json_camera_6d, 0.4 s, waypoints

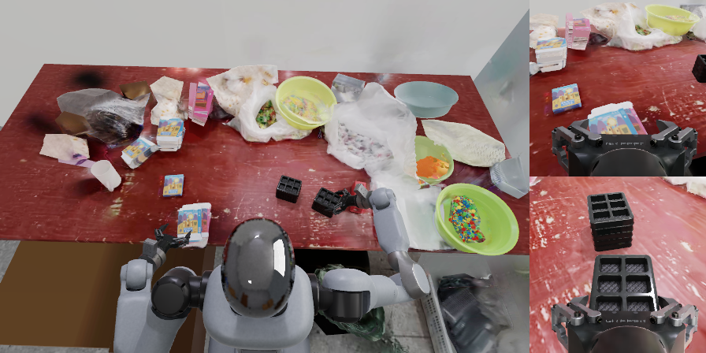R 317 125 1449, -59 10 81, 51 -73 46, 102. L -355 211 1225, 21 -39 90, 96 26 -11, 102. Camera 1359, 1 -52 -85
{"right": {"position": [0.317, 0.125, 1.449], "rotation": [-0.628, -0.681, -0.376, 0.513, -0.726, 0.458], "gripper": 0.102}, "left": {"position": [-0.355, 0.211, 1.225], "rotation": [0.187, -0.883, -0.431, 0.959, 0.259, -0.114], "gripper": 0.102}}

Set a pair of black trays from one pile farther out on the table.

{"right": {"position": [0.316, 0.120, 1.446], "rotation": [-0.628, -0.681, -0.376, 0.513, -0.726, 0.458], "gripper": 0.082}, "left": {"position": [-0.355, 0.211, 1.225], "rotation": [0.187, -0.883, -0.431, 0.959, 0.259, -0.114], "gripper": 0.102}}
